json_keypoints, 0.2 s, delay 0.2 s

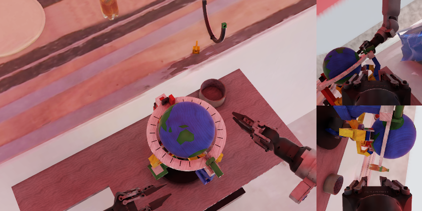R 498 -103 96, 52 84 -16, -9 24 97, 31. L 284 46 74, 62 -79 -5, -69 -51 -52, 26. Camera 99 29 882, 45 8 -89, 18 -98 0
{"right": {"points": [435.7, -203.9, 115.1, 500.7, -109.5, 71.2, 496.2, -97.3, 120.3]}, "left": {"points": [209.5, 140.3, 80.2, 267.5, 34.3, 62.2, 299.5, 57.8, 86.4]}}

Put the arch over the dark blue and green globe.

{"right": {"points": [524.0, -170.5, 145.1, 598.8, -100.7, 77.3, 584.5, -68.2, 114.6]}, "left": {"points": [245.2, 201.8, 90.5, 332.7, 116.5, 86.0, 353.0, 148.9, 113.7]}}
